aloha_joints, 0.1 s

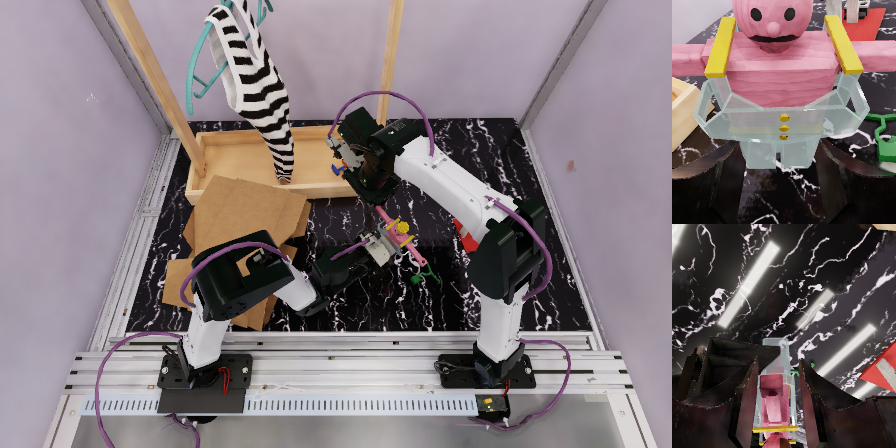R joints 37 113 109 -70 4 -3, 331 -65 173, 27 13 -95, 62 -78 7, 33. L joints -60 117 41 75 -7 15, 282 -106 92, 61 -79 -3, -77 -58 -26, 54. Camera -118 7 853, 51 2 -86, 0 -100 -2
[-1.045, 2.050, 0.708, 1.310, -0.123, 0.265, 0.62, 0.651, 1.969, 1.907, -1.215, 0.069, -0.055, 0.37]

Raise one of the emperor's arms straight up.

[-1.045, 2.050, 0.708, 1.311, -0.123, 0.265, 0.16, 0.649, 1.935, 1.895, -1.206, 0.062, -0.081, 0.37]
